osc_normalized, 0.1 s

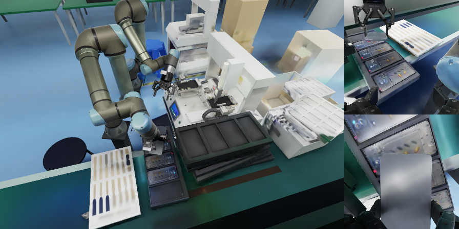R 326 -420 174, 11 33 -94, -99 11 -8, 75. L 311 -137 225, -25 -75 -61, -95 31 1, 87. Camera 442 -916 963, -5 66 -75, 100 7 0

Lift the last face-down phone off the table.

[-0.058, 0.272, -0.023, 0.113, 0.001, -0.066, 0.21, 0.000, 0.000, 0.000, 0.000, 0.000, 0.000, -1.00]
